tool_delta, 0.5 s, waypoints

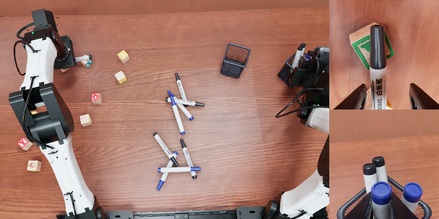R 421 780 448, 12 38 92, 99 0 -13, 14. L -362 841 514, -6 93 35, -19 -36 92, 40. Camera 896, -3 94 35, 100 3 0

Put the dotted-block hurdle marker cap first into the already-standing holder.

R499496502501500500495 L499493507502499500501
